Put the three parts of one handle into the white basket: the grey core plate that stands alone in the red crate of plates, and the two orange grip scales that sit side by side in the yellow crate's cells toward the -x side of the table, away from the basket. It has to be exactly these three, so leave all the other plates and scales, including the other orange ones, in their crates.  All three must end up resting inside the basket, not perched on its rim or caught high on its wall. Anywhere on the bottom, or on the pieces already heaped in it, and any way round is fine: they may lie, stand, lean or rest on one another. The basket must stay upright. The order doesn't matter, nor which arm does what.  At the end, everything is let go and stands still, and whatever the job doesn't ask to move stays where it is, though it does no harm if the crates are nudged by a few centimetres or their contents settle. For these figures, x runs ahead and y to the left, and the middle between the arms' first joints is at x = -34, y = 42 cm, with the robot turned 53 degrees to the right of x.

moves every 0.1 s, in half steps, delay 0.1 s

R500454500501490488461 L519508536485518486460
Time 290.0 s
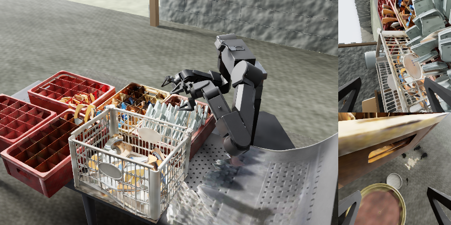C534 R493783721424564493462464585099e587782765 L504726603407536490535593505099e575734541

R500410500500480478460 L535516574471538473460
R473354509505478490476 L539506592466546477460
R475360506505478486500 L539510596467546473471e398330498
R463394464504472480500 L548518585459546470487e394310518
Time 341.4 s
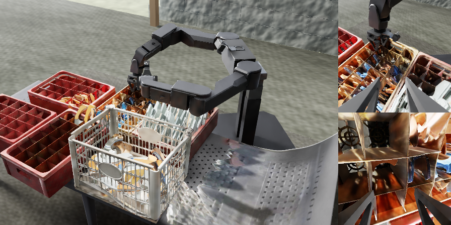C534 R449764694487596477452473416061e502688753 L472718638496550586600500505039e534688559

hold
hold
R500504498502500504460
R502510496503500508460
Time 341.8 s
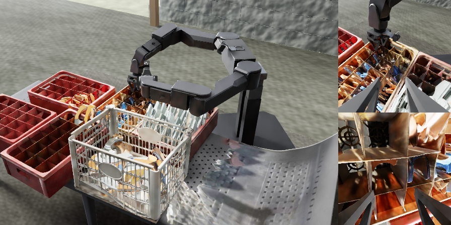C534 R448764695485596478453473416045e502688753 L472718638496550586600500505039e534688559

R509528493505500511473
R513542493505500511494
R519566496503500506500
R515568495502500504500
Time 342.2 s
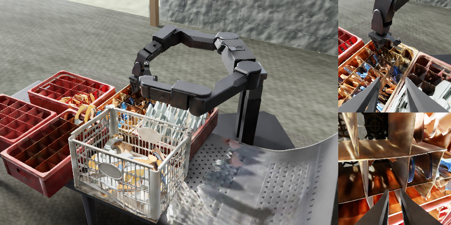C534 R448770694474595484456473414017e502691753 L472718638496550586600500505039e534688559

R510550497
R504540498
R496536498
R496542500
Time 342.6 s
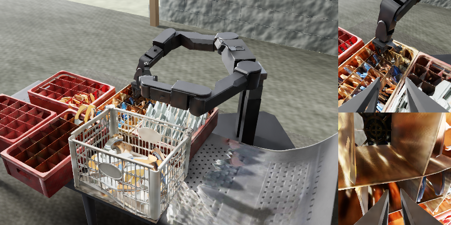C534 R449777692473595482458472414017e501696752 L472718638496550586600500505039e534688559

R497534506
R495528508
R491524505
R493528505
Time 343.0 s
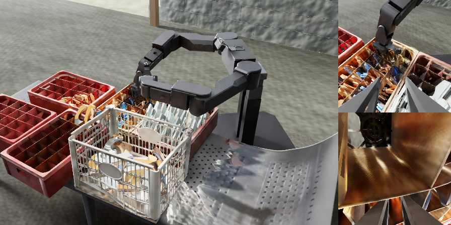C534 R448780691473595482457472414017e501699750 L472718638496550586600500505039e534688559

R497526506
R495524506
R493524505
R494524503
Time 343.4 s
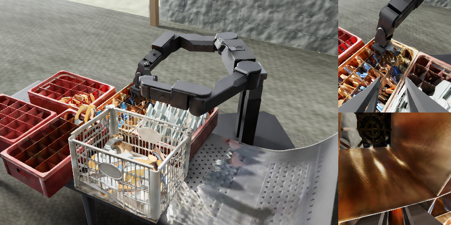C534 R447782691473595482457472414017e500700749 L472718638496550586600500505039e534688559

R497520506
R499516508
R499512508
R499512508
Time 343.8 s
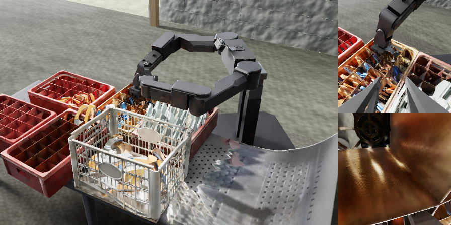C534 R446783690474595483457472414017e500700748 L472718638496550586600500505039e534688559

R499512508
R499512508
R499510506
R500506504
hold
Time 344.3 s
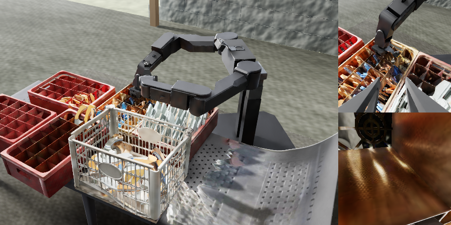C534 R446785691474595483456473414017e500701748 L472718638496550586600500505039e534688559

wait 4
R498502496498500496500
R495504491
R497502488495500489500
R506500484490500481500
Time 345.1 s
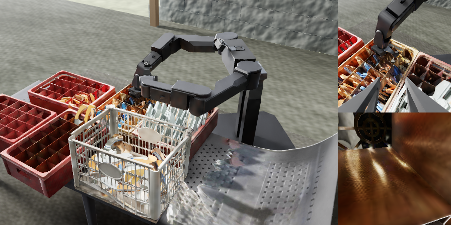C534 R446786690479596480455473415017e499701746 L472718638496550586600500505039e534688559

R509498491488502479500
R511496489486500475500
R513496493497500474500
R510498499508498479500
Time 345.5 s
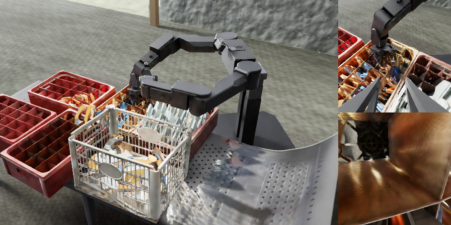C534 R448785689496596473450475417018e498699742 L472718638496550586600500505039e534688559

R510496505518496482500
R509494509526496484500
R513494511528494485500
R515496512526494484500
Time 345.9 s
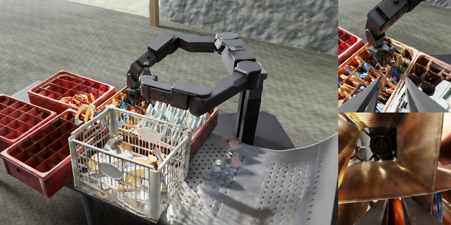C534 R450784691509599487449493414018e497696732 L472718638496550586600500505039e534688559

R511498507515496489500
R509500507513498491500
R513498513515498489500e498506476
R507494509517496492500e499508474
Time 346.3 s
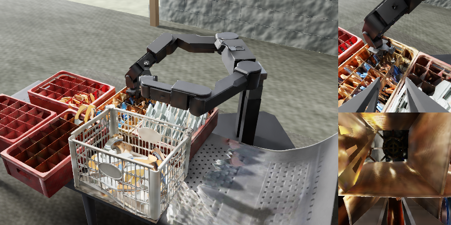C534 R452784695517599501452509413018e497694723 L472718638496550586600500505039e534688559

R506492499511498487500
R506494501517496486500
R500496504517496494500
R494494501506498503500e500506496
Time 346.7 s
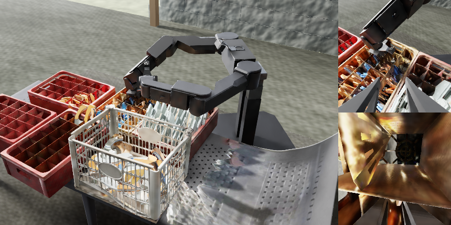C534 R454783695527596510455522413018e497695717 L472718638496550586600500505039e534688559

R494492503e498504516
R505498494494504497500
R506502505
R504500504
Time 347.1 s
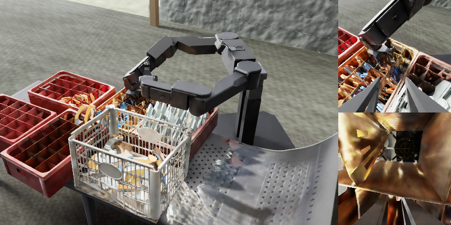C534 R453782695524596512456522413018e497696715 L472718638496550586600500505039e534688559

R502500504
hold
hold
hold
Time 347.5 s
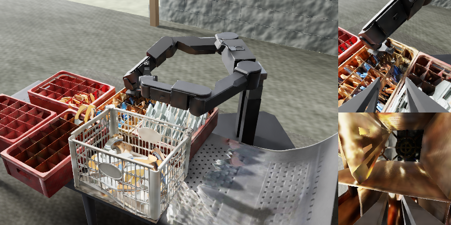C534 R453782695525596511455522413018e497696716 L472718638496550586600500505039e534688559

hold
hold
hold
R504500504502498496482
R507502509505498492482
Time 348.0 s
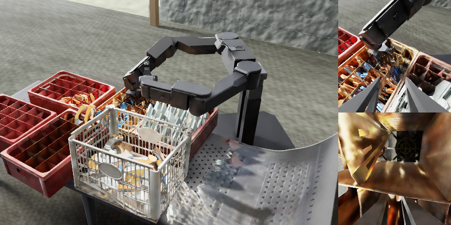C534 R454782695527596510455522413005e497696716 L472718638496550586600500505039e534688559

R499502510506498499495
R495504506506498503500e500510498
R496504504
R498504498
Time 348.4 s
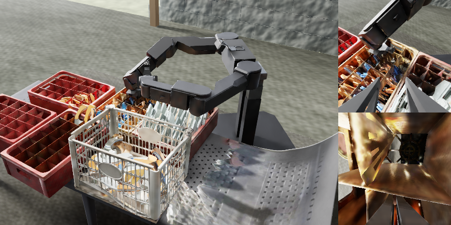C534 R454782696528595512456524413001e497696717 L472718638496550586600500505039e534688559

R494470495494502503500
R491438493487504507500
R488394495479504508500
R485364492475504510500
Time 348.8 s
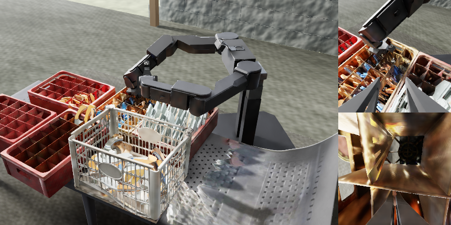C534 R455775696527596504453517413003e497691722 L472718638496550586600500505039e534688559

R489358493473504507500
R495366491472502503500
R511388475468528495500
R526406458465552487497
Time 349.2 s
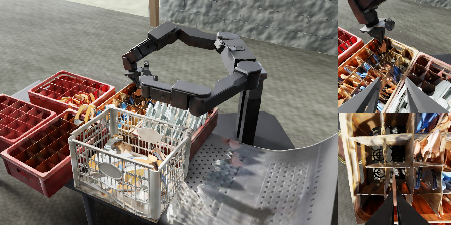C534 R455749693526595482442500418003e500679735 L472718638496550586600500505039e534688559

R534420443460558482497e509516571
R540430440456562480497e520488566
R524432456462566482497
R523422466466582477497e553396551
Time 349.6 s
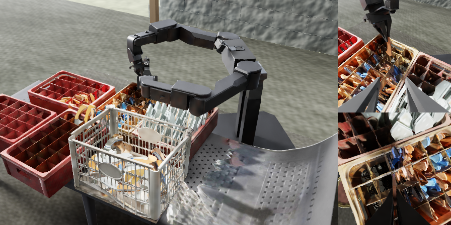C534 R465738679529579446418491443003e504675747 L472718638496550586600500505039e534688559

R529404469467594471497e567392575 L499530550
R550412465466594462497e571420595 L496558600
R555468493485552472497e547468577 L515566616502508496500
R560512508503500488497 L520558602500512496500
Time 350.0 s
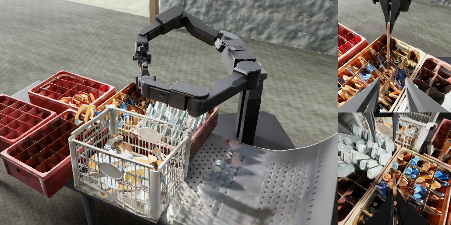C534 R468721673503561421400499496003e512664757 L470726651493550586600501508039e531691562

R521510490 L509540573
R503498490e495524514 L500538562
R501496492e494530518 L507536555e477536526
R501492494494500501497 L511530551e480534524
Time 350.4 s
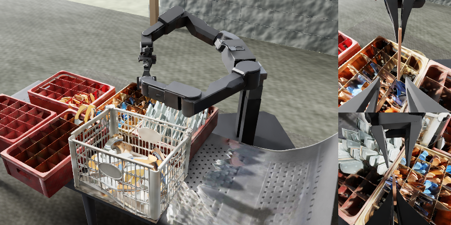C534 R471723671506562422400502493003e513665761 L469732662494551586600501507039e525696568

R496492504 L507516529
L507508513
R500496500 L505506507
L505506507
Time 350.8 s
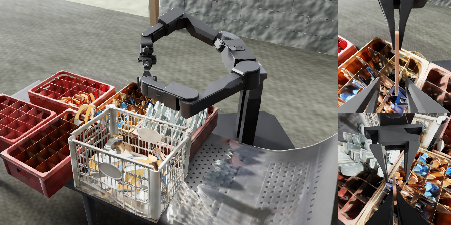C534 R470724672505562422400501494003e513667762 L470733665494550586600501506039e523699570

R500496498 L505506507
L505506507
L505506507
L503504506
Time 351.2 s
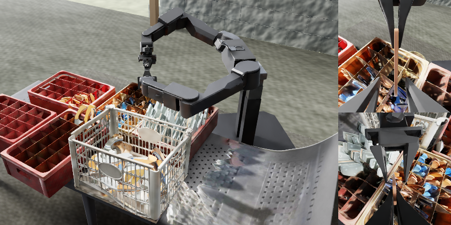C534 R470723672505562422400500494003e513667763 L470734665495550586600501506039e523699570

L502502504
hold
hold
hold
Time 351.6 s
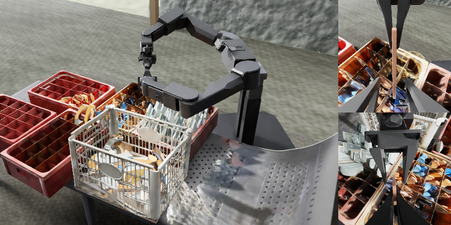C534 R470722672505562422400500494003e513667763 L470734666495550586600501505039e523700571

L500502500500500500461
L500500500500500500460
L500500500500500500476
hold
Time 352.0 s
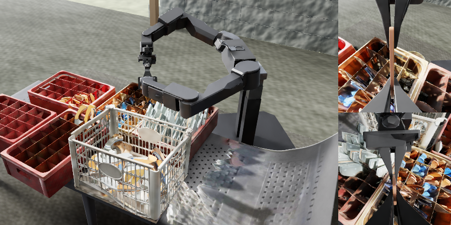C534 R470723672504562421400500495003e513667763 L470734666495550586600501505003e523700571

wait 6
R500500500500500500537
R500500500500500500537
R500500500500500500527
R500498500500500500507
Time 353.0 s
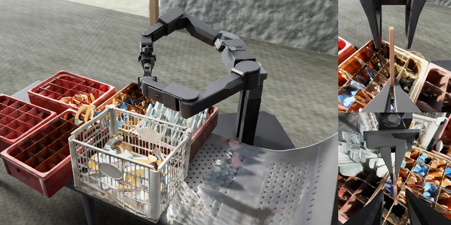C534 R470723672504562421400500495039e513668763 L470734666495550586600501505003e523700571

hold
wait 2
R498496520 L501480468
R498492538 L502462434
R491492553 L496444399498488500498
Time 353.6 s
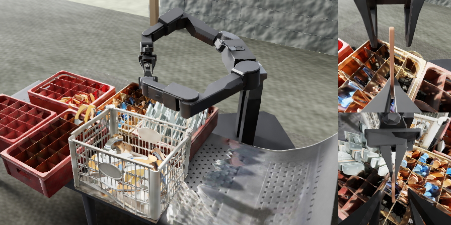C534 R471723675506561421400501493039e514668765 L473732663499550587600499502003e526698567

R489492553e516518540 L490442376492476501498
R487488549e516518538 L501450365484468500498
R485484547 L510454360478462496498
R485496531 L516450355476462496498
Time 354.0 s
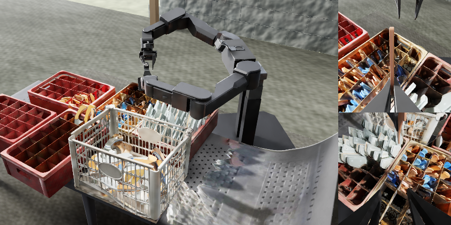C534 R471721684507562422400501492039e517670771 L470722636480559578597499525003e539690555

R487498513 L514448357478460498498e597474437
R492500501 L512452358478460498498e591484449
R494500501 L513450363482462498498
R494500501 L510452362476458498498
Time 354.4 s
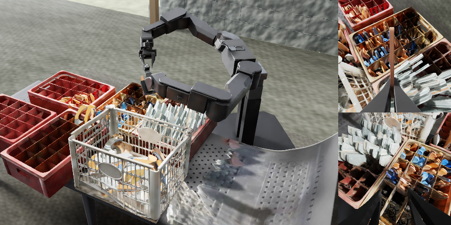C534 R470721686505562422400501494039e518671773 L471714606462573557585503552003e556684544

R496500500 L509462364475458493498
L510480380468458483498
L503488386460456476498
L500486394460458478498
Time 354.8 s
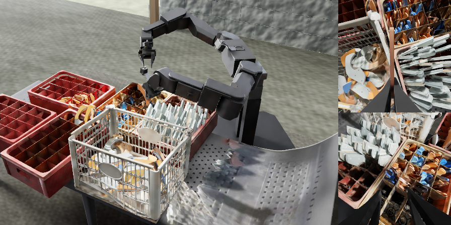C534 R470721686505562421400500494039e518671773 L474709580459588523565511575003e564678542

L498490397460456476498
L499504407460456474498
L497512411460456476498
L500532422466462477498e474436538
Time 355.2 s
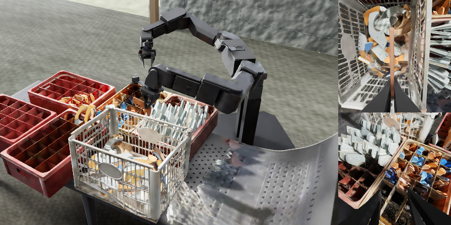C534 R470721686505562421400500494039e518671773 L474711560476596484542525587003e562672545

L504540420466466479498
L507572430481480488498
L507598444496494496498
L514620457501496494498
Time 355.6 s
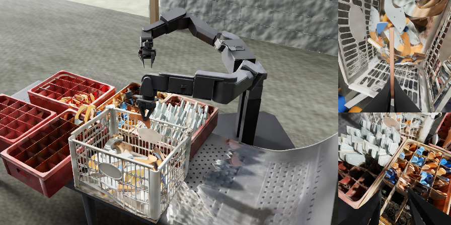C534 R469721686505562421400500494039e518671773 L472722549484593468533536587003e557668549

L520628464501494494498
L516624477
L515624485
L517618486499500494498
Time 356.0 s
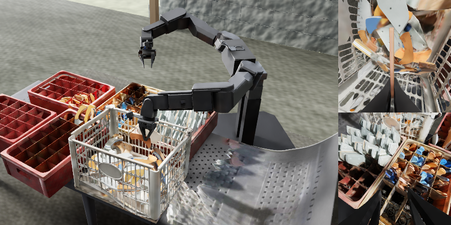C534 R469721686505562421400500494039e518671773 L473746545485594468532535588003e554677547

L520610484499498494498e491560489
L513574487e497550490
L511548493504496498498
L503522486
